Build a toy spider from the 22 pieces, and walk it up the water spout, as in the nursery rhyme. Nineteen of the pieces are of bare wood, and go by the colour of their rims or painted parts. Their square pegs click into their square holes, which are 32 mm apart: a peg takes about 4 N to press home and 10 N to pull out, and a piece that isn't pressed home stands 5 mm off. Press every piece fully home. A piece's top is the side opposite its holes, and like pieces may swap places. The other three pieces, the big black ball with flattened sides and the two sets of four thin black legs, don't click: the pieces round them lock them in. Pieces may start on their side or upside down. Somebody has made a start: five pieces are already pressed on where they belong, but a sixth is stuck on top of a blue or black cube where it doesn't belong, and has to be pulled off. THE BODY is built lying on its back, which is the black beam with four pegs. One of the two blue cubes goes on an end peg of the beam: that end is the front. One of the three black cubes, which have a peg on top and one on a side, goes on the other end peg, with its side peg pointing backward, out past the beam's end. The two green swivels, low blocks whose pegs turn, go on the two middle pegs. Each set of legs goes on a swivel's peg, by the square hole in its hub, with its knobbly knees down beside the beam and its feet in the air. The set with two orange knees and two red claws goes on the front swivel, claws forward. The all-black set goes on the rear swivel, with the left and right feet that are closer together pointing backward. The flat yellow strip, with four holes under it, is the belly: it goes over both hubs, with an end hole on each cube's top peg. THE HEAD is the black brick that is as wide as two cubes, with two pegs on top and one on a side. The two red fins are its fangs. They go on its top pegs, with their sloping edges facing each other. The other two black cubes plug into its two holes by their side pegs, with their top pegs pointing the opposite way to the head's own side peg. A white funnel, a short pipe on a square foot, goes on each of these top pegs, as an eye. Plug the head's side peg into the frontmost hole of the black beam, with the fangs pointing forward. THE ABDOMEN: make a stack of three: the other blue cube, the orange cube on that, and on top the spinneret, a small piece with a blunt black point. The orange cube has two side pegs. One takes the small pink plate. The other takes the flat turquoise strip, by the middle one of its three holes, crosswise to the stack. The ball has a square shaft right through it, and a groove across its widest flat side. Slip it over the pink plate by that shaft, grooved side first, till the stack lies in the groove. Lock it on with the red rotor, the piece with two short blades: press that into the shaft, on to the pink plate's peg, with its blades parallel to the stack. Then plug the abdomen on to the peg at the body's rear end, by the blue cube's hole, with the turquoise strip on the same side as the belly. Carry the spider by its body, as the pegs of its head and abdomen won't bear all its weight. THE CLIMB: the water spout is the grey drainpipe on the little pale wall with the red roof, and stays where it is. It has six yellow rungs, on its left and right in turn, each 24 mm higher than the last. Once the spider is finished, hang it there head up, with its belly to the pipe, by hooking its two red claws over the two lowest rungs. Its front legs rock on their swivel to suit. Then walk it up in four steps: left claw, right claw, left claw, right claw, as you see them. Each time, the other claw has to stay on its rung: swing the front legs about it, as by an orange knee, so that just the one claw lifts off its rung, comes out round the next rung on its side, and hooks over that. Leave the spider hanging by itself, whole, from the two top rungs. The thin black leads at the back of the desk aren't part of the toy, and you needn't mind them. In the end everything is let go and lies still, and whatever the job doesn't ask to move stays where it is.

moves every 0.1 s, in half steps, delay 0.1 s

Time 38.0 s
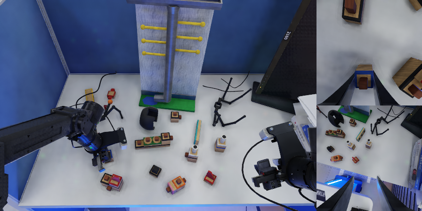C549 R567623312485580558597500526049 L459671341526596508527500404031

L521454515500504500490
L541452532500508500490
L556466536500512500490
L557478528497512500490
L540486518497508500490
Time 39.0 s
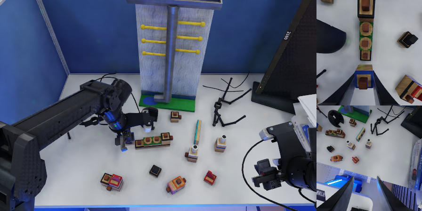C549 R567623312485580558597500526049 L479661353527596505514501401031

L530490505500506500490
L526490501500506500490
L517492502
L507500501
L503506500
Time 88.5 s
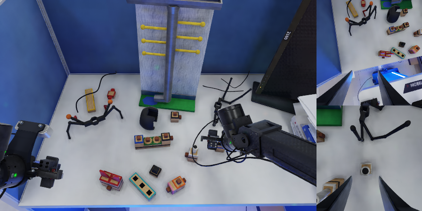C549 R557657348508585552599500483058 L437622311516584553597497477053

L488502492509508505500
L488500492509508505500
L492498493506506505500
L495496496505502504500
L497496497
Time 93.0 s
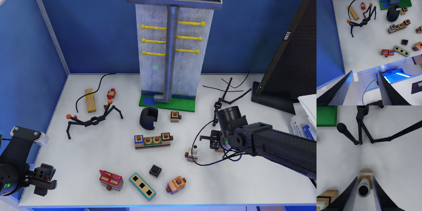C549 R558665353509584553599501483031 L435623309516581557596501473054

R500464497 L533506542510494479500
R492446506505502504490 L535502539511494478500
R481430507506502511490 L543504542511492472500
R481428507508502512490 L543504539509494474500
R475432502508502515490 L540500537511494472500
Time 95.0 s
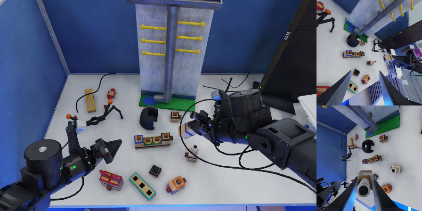C549 R522623340443560556570571495031 L476627328566530569557420480057

R447438457502484541490 L548480472497512455500
R467454474503490527490 L530484481499508470500
R471454470502490525490 L528484477498510472500
R467450458501486530490 L532484466496514468500
R474456469502488525490 L524488473498512475500
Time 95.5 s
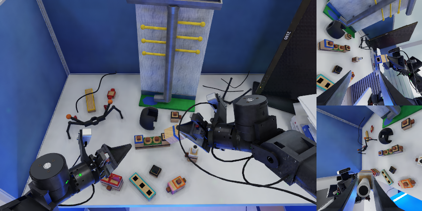C549 R514616332426547548554584499031 L484625323575515564535408480057

R475458465502486525490 L522484469497512473500
R472458452499482528490 L525484458495516466500
R467458437498476536490 L527482444492522464500
R468466436498474536490 L523476440491522461500
R476490445496478529490 L516476442493522465500
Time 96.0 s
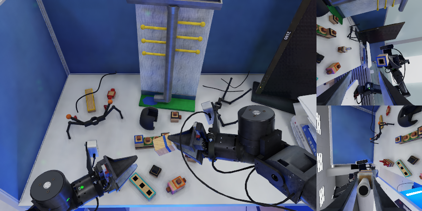C549 R508610320411531534534594502031 L489624313584500554510402485057

R486502459500484521490 L510478448494520471500
R491508471501488517490 L508478457494516476500
R494496482505492512490 L504486471497512485500
R496494486505494510490 L507490482498508490500
R498496487505496510490 L509490487499506492500
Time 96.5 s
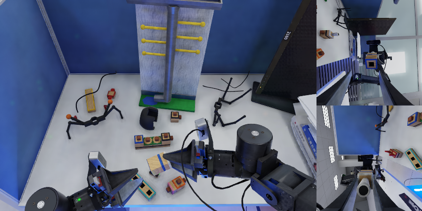C549 R505615311405521522522598501031 L492621304589488544491401491057

R498498487505496507490 L509492489500504494500
R498494490505498507490 L508490494502504494500
R499494492505498507490 L507492495
R499494492505498507490 L508490494502502494500
R499494492505496507490 L508490494500502494500
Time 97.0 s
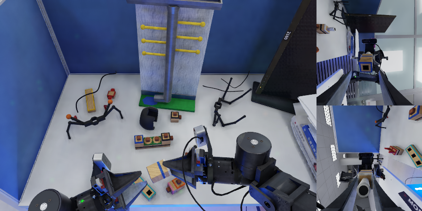C549 R505618308404519519519598501031 L494620302590485540487401493057

R498492493505498507490 L505492497
R498488499506500505490 L501492498
R499486502505500504490 L500494497
R500486503 L500494497
R500486503 L498494499
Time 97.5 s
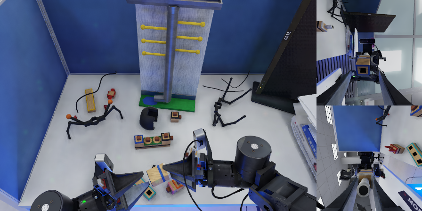C549 R505619306403517517518598501031 L495619302590484540486401494057

R499486502
R497486503
R499486504
R500490503
R500494503
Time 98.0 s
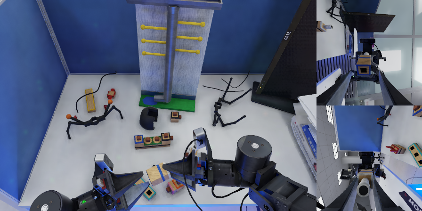C549 R504618307403516517517599502031 L495619302590484540485401493057

hold
hold
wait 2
L513500506501502498500
L525498511
L522496508
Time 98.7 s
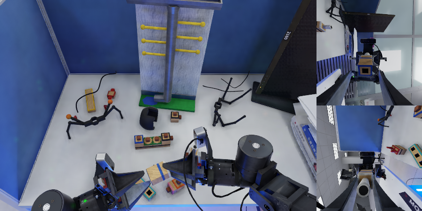C549 R505617307403516518516599503031 L496619302590483539485401493057

L518494507
L516496509
L516496509
L516498509
L512500505
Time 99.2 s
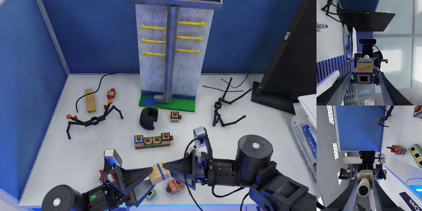C549 R505617307403516518516599503031 L501618304591483539484402493057

L512500505
L513498506
L512498508
L507498504
L503500503
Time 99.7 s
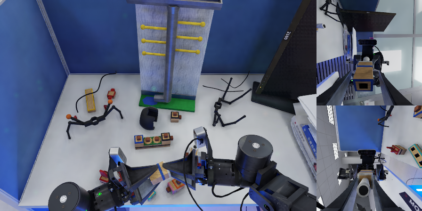C549 R504617307403516518516599503031 L503618305591483539484402493057

L502502501500500500460
L502502501500500500460
L502500501500500500460
L502500501500500500470
L502500501500500500470
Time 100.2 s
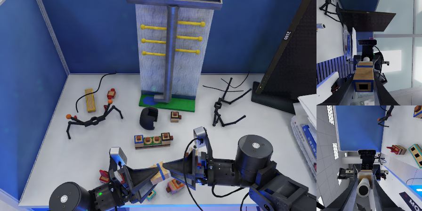C549 R505617307403516518516599503031 L503618305591482539484402492031

L502500501500500500470
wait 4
R504498511503506500490 L497504500499498502490
R509494523506512500490 L494508500
R512490532507518501490 L492512501497498503490
R516488543510522501490 L490516499
R518486555510528501490 L491520498496498505490
R522484564513534500490 L489524498495496506490
R523484562511532499490 L490524499495498506490
R514486536510518501490 L501518490496504505490
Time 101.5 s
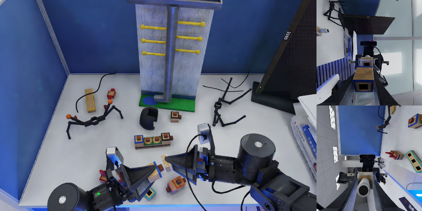C549 R507615316407514533517598506031 L502620306589485542486401494031

R500500497500498500490 L501502496
R496506486497494500490 L500500497
R494508479496490499490 L503498497500502500490
R494510476496488499490 L504494498
R494510476496490499490 L504494498
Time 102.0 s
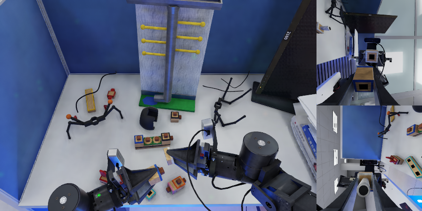C549 R507615314406514530517598506031 L502620306590485541486401494031

R494510479496490499490 L503498497500502500490
R496512480494490498490 L501498498
R496512480494490498490 L501496498
R497512482496492499490 L501496498501502498490
R499508489497494500490
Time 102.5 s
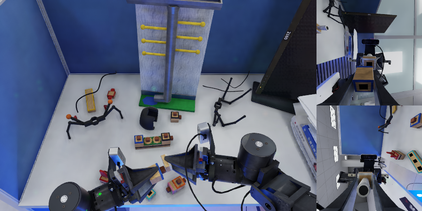C549 R506616311404515525516599505031 L503619306590484541486401493031

R499508489497494500490
R498506487497494500490 L500496497
R498506487496494499490 L500498497
R498506487497494497490 L501498498
R498508487497494497490
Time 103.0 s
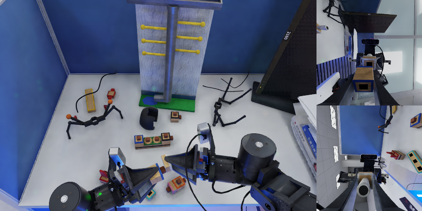C549 R506616310404515524516599505031 L503619306590484540486401493031

R498506490
R498506490
R498506490
R497504492 L500496500
R498504493 L500496500
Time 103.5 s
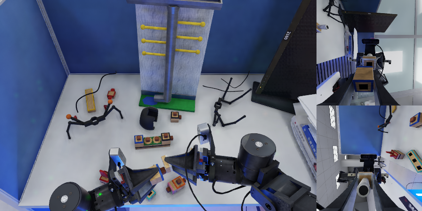C549 R506616310404515524517598505031 L503619306590484540486401493031

R498502493 L500496500
R498502493 L500496500
R498502493 L500496500
R498502493
R498502493
R498502493
R498502493
R498504493
R515500505
R531496516498498499490
R519496551502510491490
R505494583507524485490 L499512502
R500498582510526485490 L499512502
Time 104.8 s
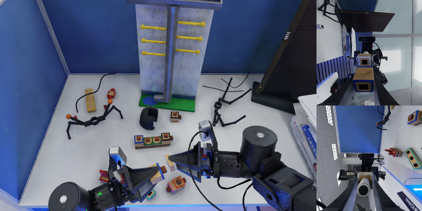C549 R508616313404519520519598503031 L503617305590481539483402491031

R501504585510528482490 L499512502
R501506594510528479490 L499510502
R503506595510530477490 L500504500
R506512595509528474490
R507516596511528472490
